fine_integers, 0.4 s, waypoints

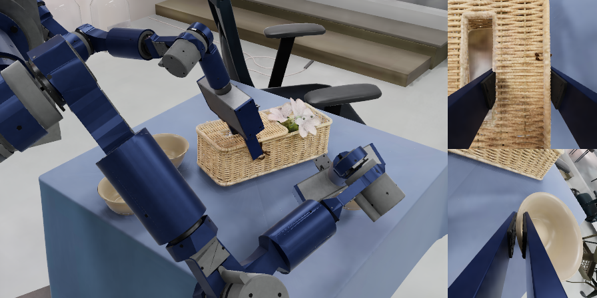R 565 -247 73, 43 58 -69, 90 -20 40, 7. L 500 -46 84, 39 2 -92, 2 -100 -2, 49. Camera -56 -904 715, 42 74 -53, 87 -50 0
56472,-24691,7324,-20144,-18917,-11731,675,50018,-4644,8414,-30573,-327,-6252,4942

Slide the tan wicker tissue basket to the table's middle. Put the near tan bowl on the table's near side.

57272,-24911,6210,-20544,-18585,-11911,0,48420,-5665,8581,-30247,-2386,-6264,902
